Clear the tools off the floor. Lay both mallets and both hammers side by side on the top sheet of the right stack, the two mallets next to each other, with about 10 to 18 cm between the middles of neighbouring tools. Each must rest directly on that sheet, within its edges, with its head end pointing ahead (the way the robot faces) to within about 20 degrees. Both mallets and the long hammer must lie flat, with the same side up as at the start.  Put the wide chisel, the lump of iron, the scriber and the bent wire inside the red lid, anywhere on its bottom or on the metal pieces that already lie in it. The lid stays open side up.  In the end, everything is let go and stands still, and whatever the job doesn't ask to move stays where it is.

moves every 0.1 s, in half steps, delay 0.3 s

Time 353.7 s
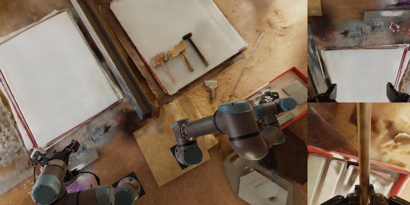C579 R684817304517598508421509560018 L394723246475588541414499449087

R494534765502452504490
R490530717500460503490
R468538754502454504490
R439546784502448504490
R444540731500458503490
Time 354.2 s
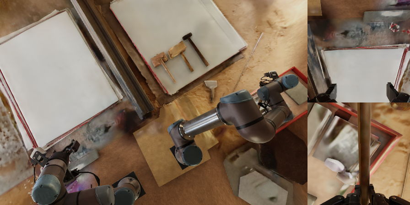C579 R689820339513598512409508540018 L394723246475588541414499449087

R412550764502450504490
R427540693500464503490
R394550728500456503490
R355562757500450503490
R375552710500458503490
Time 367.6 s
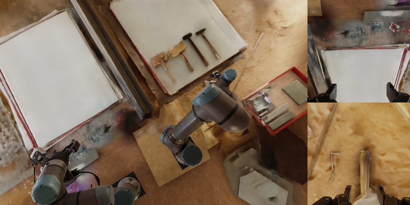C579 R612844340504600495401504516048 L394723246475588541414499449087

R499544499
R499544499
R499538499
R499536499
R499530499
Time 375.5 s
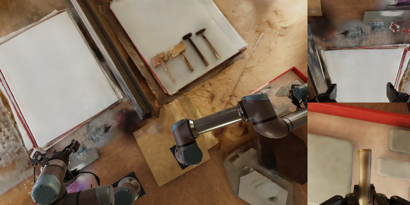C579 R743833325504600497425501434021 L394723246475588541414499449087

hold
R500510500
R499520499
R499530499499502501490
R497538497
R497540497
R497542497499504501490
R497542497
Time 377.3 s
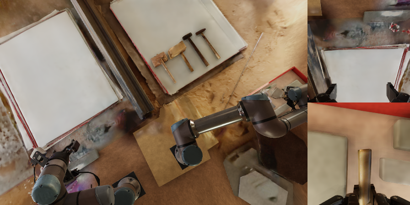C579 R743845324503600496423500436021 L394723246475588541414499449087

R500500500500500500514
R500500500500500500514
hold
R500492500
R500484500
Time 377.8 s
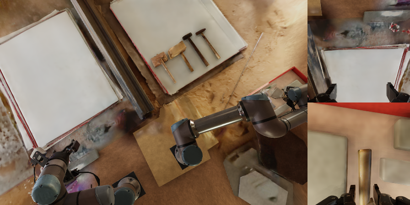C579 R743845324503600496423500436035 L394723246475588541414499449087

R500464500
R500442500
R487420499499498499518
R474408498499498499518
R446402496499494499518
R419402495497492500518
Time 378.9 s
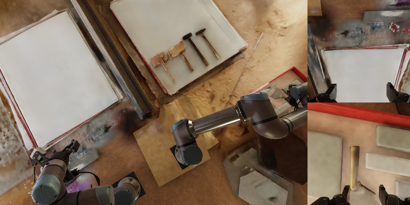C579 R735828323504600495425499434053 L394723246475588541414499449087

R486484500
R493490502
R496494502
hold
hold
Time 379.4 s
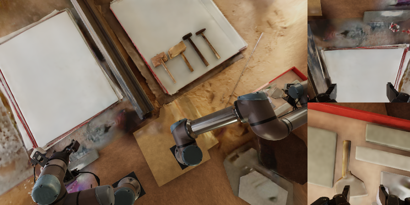C579 R727821322504600494427499432053 L394723246475588541414499449087

hold
hold
hold
hold
hold
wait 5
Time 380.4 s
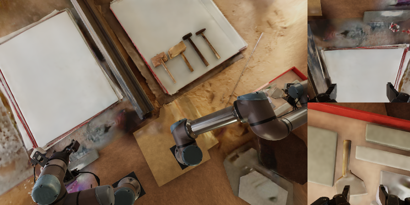C579 R727820323504600495427500432053 L394723246475588541414499449087

hold
R496500499
R483504498
R463508495500496500500
R439512492500494500500
R411516487499490499500
R382524482499488499500
R356530474499488499500
R331534466496486499500
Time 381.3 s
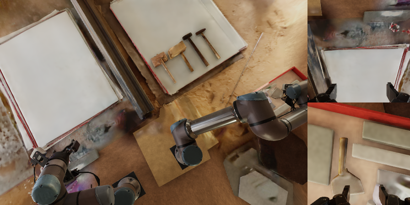C579 R723822322504600494428499431053 L394723246475588541414499449087

R311536458496486499500
R292538449496484499500
R281538443497484497500
R273538436497484497500
R275536432497484497500
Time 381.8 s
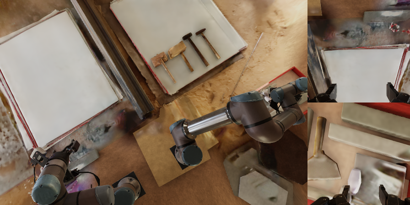C579 R701827318505600493432498426053 L394723246475588541414499449087

R282532430499484499500
R296530433499486499500
R320524439499488499500
R350520449499490499500
R390514462499494499500
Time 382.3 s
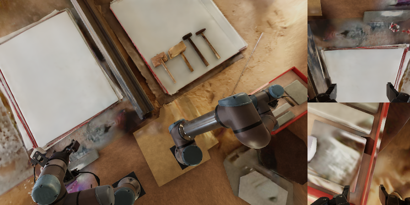C579 R668833308506600492438497421053 L394723246475588541414499449087

R429508473
R459504485
R479500493
R490498496
R496498499
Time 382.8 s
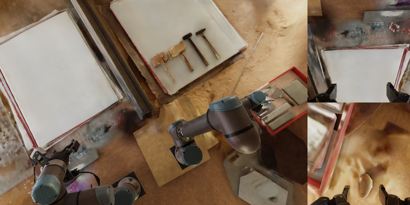C579 R647836301507599492442497419053 L394723246475588541414499449087

hold
hold
hold
hold
hold
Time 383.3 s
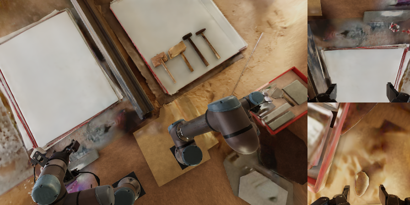C579 R646836300507599492442497418053 L394723246475588541414499449087

hold
R500512500
R500524500500498500500
R499536501
R497544500
R497548500500496500500
R497550500
R497552500
R497552500
R500550500
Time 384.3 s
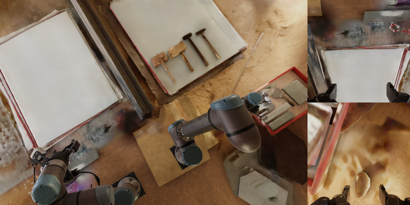C579 R646840300508599492443498418053 L394723246475588541414499449087

R500546500
R499540499
R499536499
R499530499
R499526499
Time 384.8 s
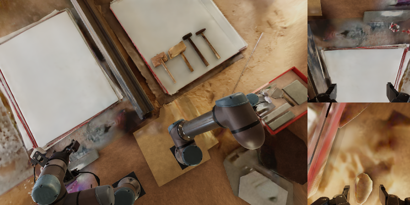C579 R646847301508599492444498417053 L394723246475588541414499449087

R499520499
R499516499
R499512499
R499512499
R499508499
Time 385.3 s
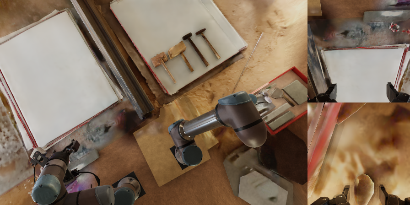C579 R646851301508599492444498417053 L394723246475588541414499449087

R499506499
R499504499500500500460
R499502499500500500460
R500500500500500500460
hold
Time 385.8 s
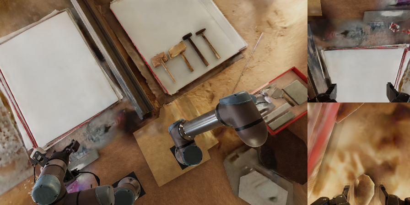C579 R646852301508599492444498417053 L394723246475588541414499449087

R500498500500500500460
R500498500499500501464
R500496500499500501463
R500496500499500501463
R500488500
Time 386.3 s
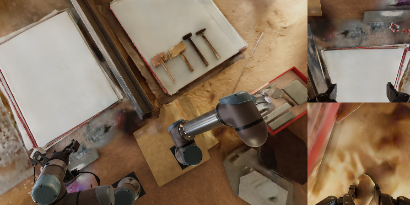C579 R645853301508599492444498417036 L394723246475588541414499449087

R501480501
R503458503
R503440503
R514424505501502499490
R526412508
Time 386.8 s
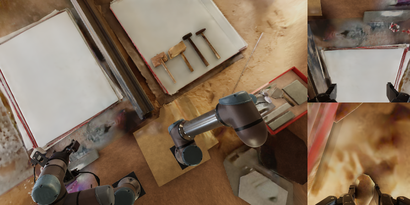C579 R645852300507599491444496417036 L394723246475588541414499449087

R554406516503506500490
R578402522503508500490
R588402526504508501490
R591400526504510501490
R568424521501506501490
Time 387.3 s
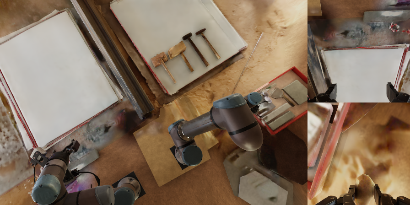C579 R648841301507599491443497418036 L394723246475588541414499449087

R547446514
R527468509
R514482505
R509490503
R506494500
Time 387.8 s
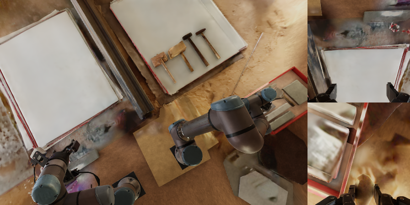C579 R659829304505600492440497420036 L394723246475588541414499449087

R504496501
hold
hold
hold
hold
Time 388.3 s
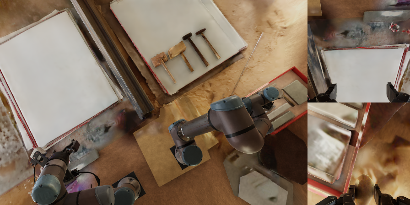C579 R660827305505600492440497420036 L394723246475588541414499449087

R518504504503502500490
R564512514503508503490
R625528525504514504490
R681546534504520507490
R715562536504524507490
R714570530504524507490
R679564521504520507490
R622548511503514506490
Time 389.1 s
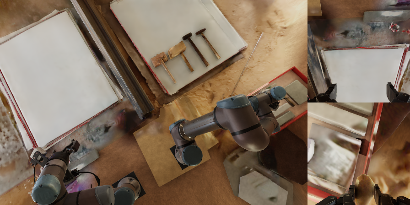C579 R673829307504600493436498423036 L394723246475588541414499449087

R572532505502508504490
R535520503
R516512501
R504508501
R501506501
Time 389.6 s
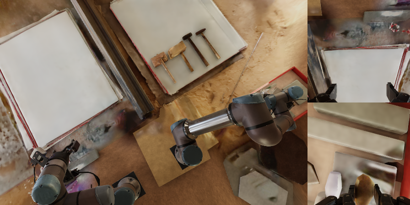C579 R698837311501600495429497429036 L394723246475588541414499449087

R499506501
hold
hold
hold
hold
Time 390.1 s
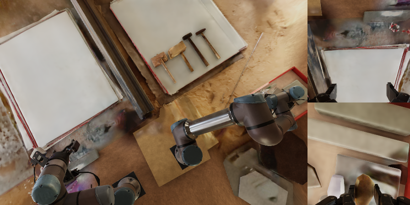C579 R699838311501600495429497430036 L394723246475588541414499449087

hold
R497502497
R496506496501500499490
R493508493
R494510492504500498490
R496512493
R498512496
R500512497
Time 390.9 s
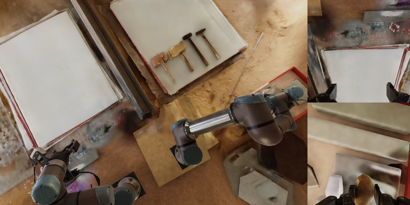C579 R698839310500600495429497430036 L394723246475588541414499449087

R501510499
R501510499
R500506497
R500504497500500500514
R500502497500500500514
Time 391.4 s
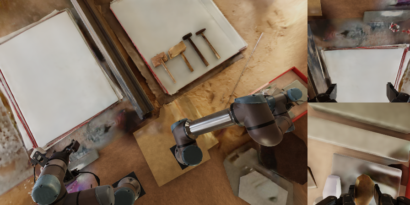C579 R698841310501600497429498430036 L394723246475588541414499449087

R501500499500500500514
R501500499500500500514
R500500500500500500514
hold
R500492500
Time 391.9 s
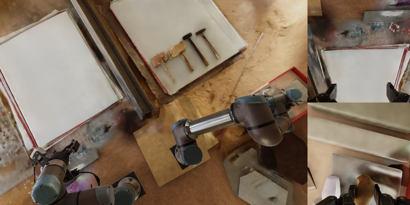C579 R698841310501600497429498430042 L394723246475588541414499449087

R500484500
R500462500
R500440500
R489414495499494499470
R473394488499486499470
R440380473499470499470
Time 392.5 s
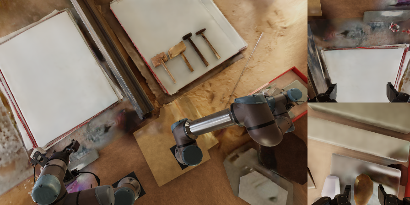C579 R698840310501600497429498430050 L394723246475588541414499449087

R408374460497456500490
R397370454497450500478
R391368452497450500492
R417400462497462500500
R444430475499474499500
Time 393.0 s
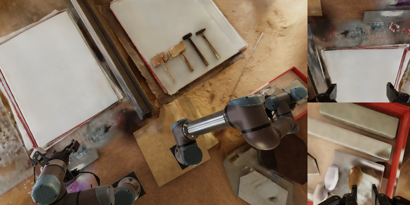C579 R692825307501600496437498423023 L394723246475588541414499449087

R467460485499486499500
R483480492500492500500
R491490497
R496494499
R499496499
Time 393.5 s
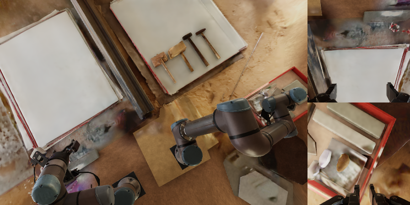C579 R681811302502600496452497412020 L394723246475588541414499449087

hold
hold
hold
hold
R496508499500498500500
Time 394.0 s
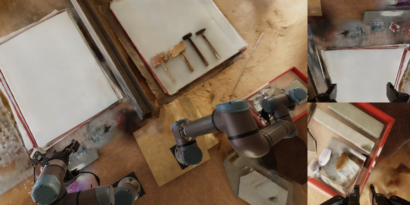C579 R680810302502600496453497412020 L394723246475588541414499449087

R481524493499490499500
R459550483497478500500
R430576469497464500500
R396600456497450500500
R363620441496436502500
R330630429494426500500
R303634420493416502500
R280626412493412502500
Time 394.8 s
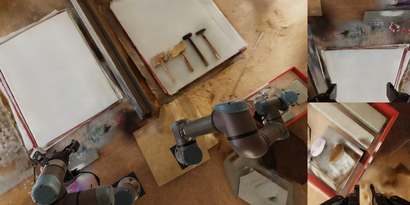C579 R672818298502600495466496406020 L394723246475588541414499449087

R324592429494432500500
R314580428494430503500
R307566427494430503500
R293558422493426502500
R290546422493428502500
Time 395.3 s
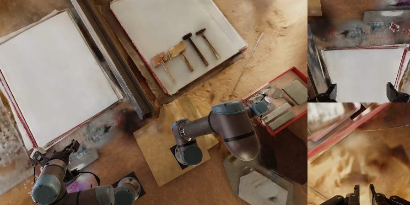C579 R644837287504600494506493400020 L394723246475588541414499449087

R303532429493434502500
R332520439494444503500
R373510454496458502500
R419504470497472500500
R453502483497484500500
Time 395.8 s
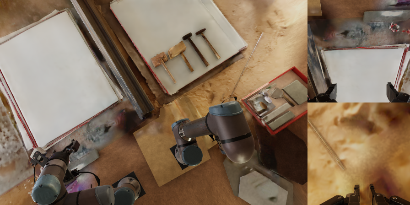C579 R615846276505600492541491409019 L394723246475588541414499449087

R476500491500492500500
R489500495
R494500497
hold
hold
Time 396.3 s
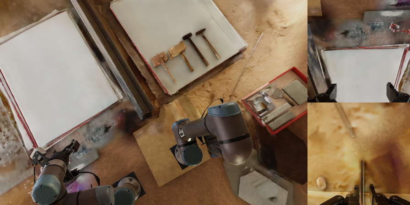C579 R602847272506599492554490416019 L394723246475588541414499449087

hold
hold
hold
R501502501
R501504501499502501500
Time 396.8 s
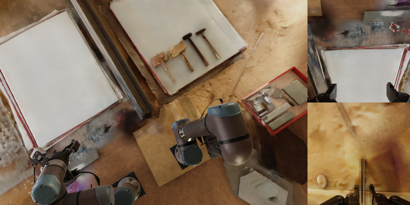C579 R602847271506600492554490417019 L394723246475588541414499449087

R501506501
R501506501497504503500
R500508500496504504500
R500508500496504504500
R500508500496504504500
R501508501
R501506501
R500508500
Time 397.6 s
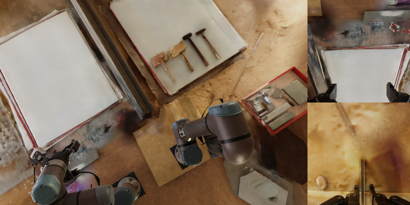C579 R602848272504599491553490416019 L394723246475588541414499449087

R500508500
R500508500
R500508500
R501508499
R501508499
